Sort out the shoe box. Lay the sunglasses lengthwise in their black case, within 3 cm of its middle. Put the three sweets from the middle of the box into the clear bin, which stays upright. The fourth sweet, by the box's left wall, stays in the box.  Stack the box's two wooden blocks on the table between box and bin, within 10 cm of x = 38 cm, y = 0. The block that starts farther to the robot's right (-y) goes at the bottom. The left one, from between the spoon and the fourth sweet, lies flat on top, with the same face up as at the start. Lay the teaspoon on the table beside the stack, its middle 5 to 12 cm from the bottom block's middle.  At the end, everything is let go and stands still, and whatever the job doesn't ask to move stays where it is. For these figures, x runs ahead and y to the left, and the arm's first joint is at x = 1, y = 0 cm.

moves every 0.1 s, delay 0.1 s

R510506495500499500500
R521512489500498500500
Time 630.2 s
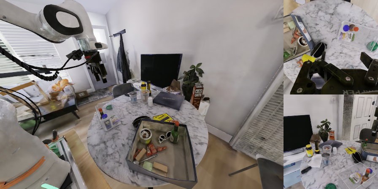C528 R437541372504600498426505567088e374457270

R532518484500496500500
R542522480501495500500
R545523478501494500500
R534517484500496500500
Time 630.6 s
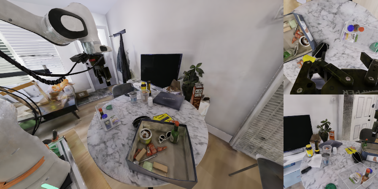C528 R444546368503600498424503565088e375457271

R534517484500495499500
R535517484500495499500
R541520481500494499500
R535517484500495499500
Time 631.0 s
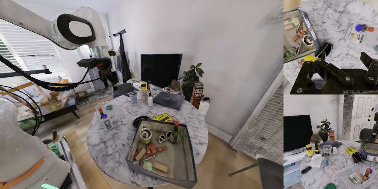C528 R453551363502600498422503562088e378456273

R536518483500495499500
R537519483500495499500
R541521480500494499500
R535517483500495499500
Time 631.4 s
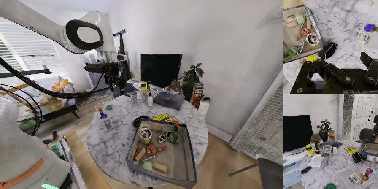C528 R462556358501600499419502559088e382455275

R536518482500495499500
R538519482500495499500
R542520480500494499500
R536516484500495499500
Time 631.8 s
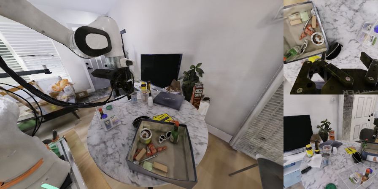C528 R471562353501600499417501556088e386454279

R538517483500495499500
R541516484500495499500
R545518482499494499500
R539514485499495499500
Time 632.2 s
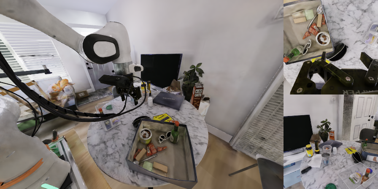C528 R480568347500600500415500553088e392453282

R541516484499495499500
R543517484499495499500
R546519482500494499500
R539515485500496499500
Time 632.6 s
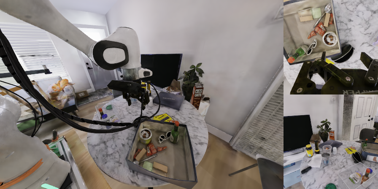C528 R490573342500600500413500549088e398453287

R540516485500496500500
R540516487501496500500
R540516488501495500500
R539516488501496500500
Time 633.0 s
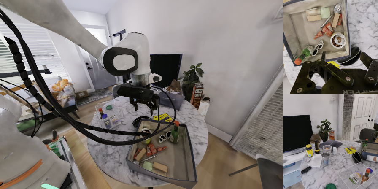C528 R499578337500600499411501546088e405454292

R529511493501497500500
R526509495
R523506496501498500500
R522505496
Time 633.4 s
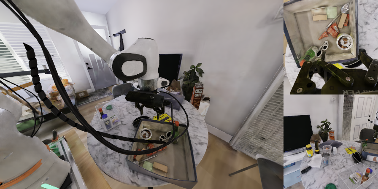C528 R506582333500600499410500543088e411455296

R521505495502498500500
R519504496
R518504496
R517503497
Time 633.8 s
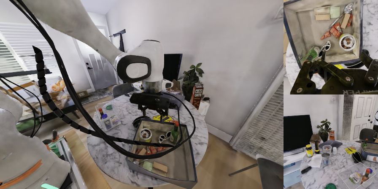C528 R509584332499600499409500542088e414456298

R517503497501498499500
R516503498
R514502499
R512501500
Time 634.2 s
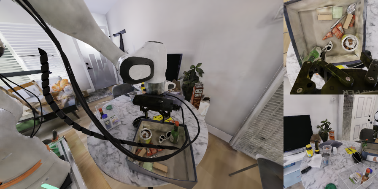C528 R511585331499600498409500541088e416457299

R510499500
R509498501
R507498500
R505499500
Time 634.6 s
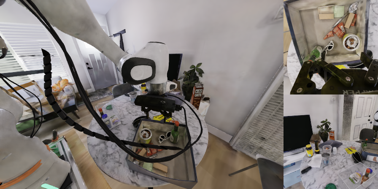C528 R513585331500600499408500540088e417458300

hold
hold
hold
hold
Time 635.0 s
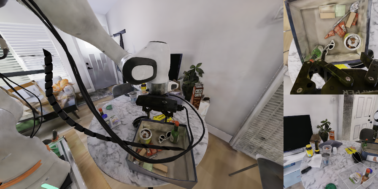C528 R514585330500600500408500540088e417458300

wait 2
R502506504502504499460
R506513507503508499460
R509523510505514498460
R511532511506519497471
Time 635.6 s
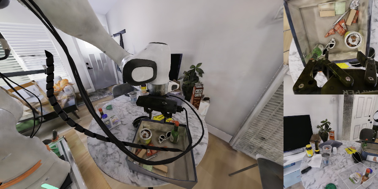C528 R516586332501600502410500544069e419458301

R512537511506523496481
R509539510506525495491
R506539510506526495500
R503537510507526495500
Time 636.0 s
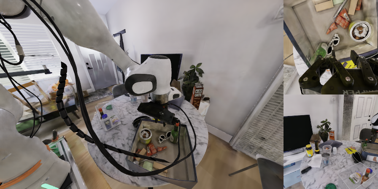C528 R521596335507599509421500561045e424462306

R501536508507526494500
R500536506506526494500
R499535504505524494500
R498531504504521495500
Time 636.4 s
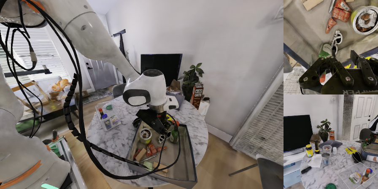C528 R523607337517598513439500579044e430466312

R497526504504518495500
R497519503503513497500
R496514503503511497500
R497511502502509498500
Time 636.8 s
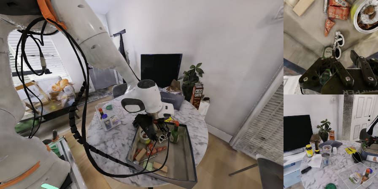C528 R523615337524596512453501588044e435470315

R497509503502507498500
R497509503502506499500
R497509504502506499500
R498509503502506498500
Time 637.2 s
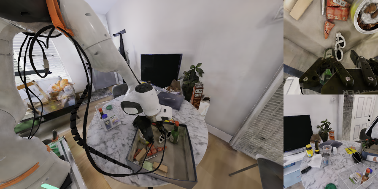C528 R523619337526596511459500591044e437472316

R499507504502505498500
R499505504501503499500
R499502504
R500500505
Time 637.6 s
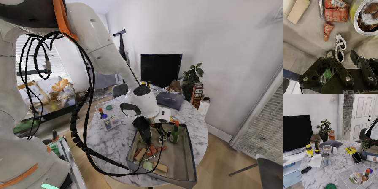C528 R522621337528595511463500593044e439474315

R500498505
R500498505
R500499505
R499499504
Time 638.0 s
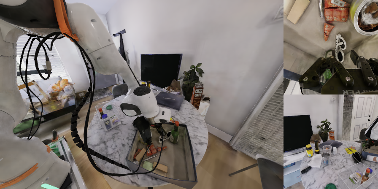C528 R523621337528595511463500593044e439474316

R499499503
hold
hold
hold
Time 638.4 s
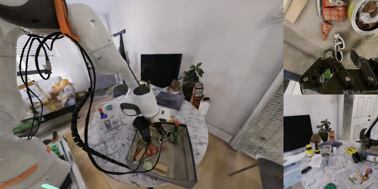C528 R523621338528595511463500593044e439474316

hold
R503508501
R505517503500501500500
R507522503
R508525503
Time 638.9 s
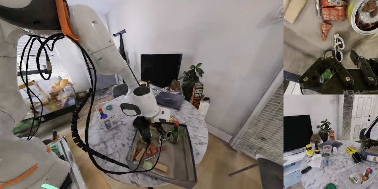C528 R523622339529595512463500593044e441475316

R509525502
R509523502
R509522502
R509519502
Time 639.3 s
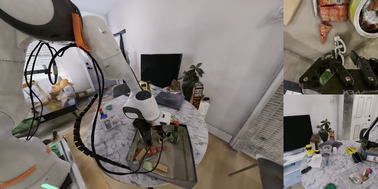C528 R524628339528595511465500594044e445479316

R508515501
R507513501
R506512501
R505512501
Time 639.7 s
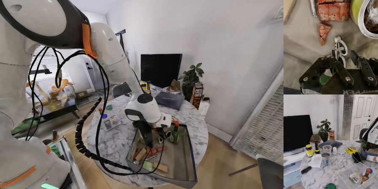C528 R526632340528595511466499594044e449483316

R505512500
R505513500
R505510500
R504508499
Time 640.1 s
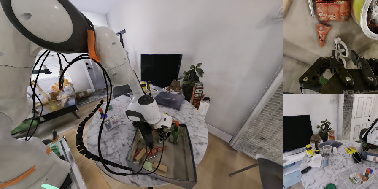C528 R526635340528595511466499594044e450485316

R503505499499497500500
R503503499499497500500
R502502499499497500500
R502503499499497500500
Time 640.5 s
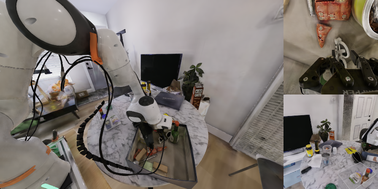C528 R527636341529595511466499594044e451486317

R501503499
R501503498
R501502498
hold
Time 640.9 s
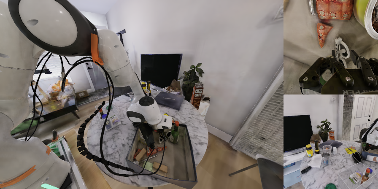C528 R527636341528595511464500593044e452486317

hold
hold
hold
hold
R499499500500500500460
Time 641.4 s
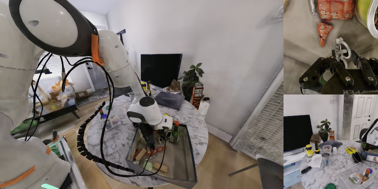C528 R528636340529595511464500593044e452486317

R499499500500500500460
R499499501500500500460
R499499501500500500469
R499499501500500500471
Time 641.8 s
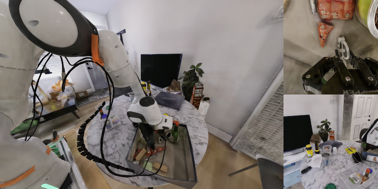C528 R528636340529595511464500593029e452486317

R499499501500500500471
R499499501500500500471
R499499501
R499499501
R499500501
R499499501
R494498501
R490496501
R484493500
R478491500
R476487499
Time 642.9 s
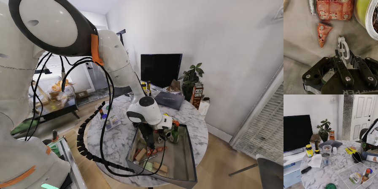C528 R526636341528595511464500593028e451486317

R477483497
R481474495
R484466493
R484457492
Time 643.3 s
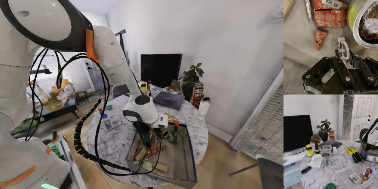C528 R522634341528595511462500593028e448482316

R482452492
R483462494
R484474497
R487486497
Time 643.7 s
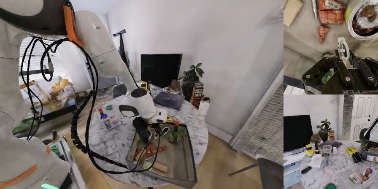C528 R520623340530595511462501593028e441475316

R490494495
R492498495
R494498496
R495497498
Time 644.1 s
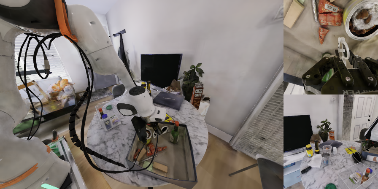C528 R518622339529595511463501593028e439473316

R497496500
R498496501
R499497501
hold
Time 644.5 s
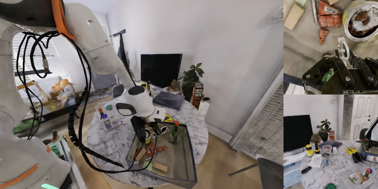C528 R517621339529595511464500593028e438472315

hold
hold
R501502499
hold
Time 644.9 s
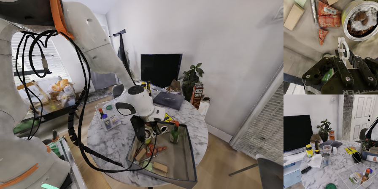C528 R517620339529595511464500593028e437472315

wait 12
R502500501
R502500501
R502499502
R502499502
R501488502
R500477503498501499490
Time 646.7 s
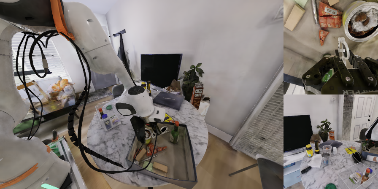C528 R517621339528595511464500593028e437472316

R496464506496501498490
R492462511497502499490
R484456516497502499490
R479464512498502501490
